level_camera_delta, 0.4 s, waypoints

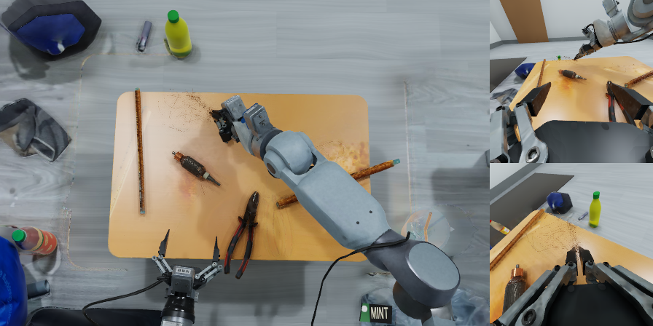R -69 1336 426, -55 66 51, 76 16 63, 7. L -105 1255 131, 12 26 96, 99 1 -13, 101. Camera 1365, 1 98 22, 100 -1 0

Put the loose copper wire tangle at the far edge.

R501507501500500500523
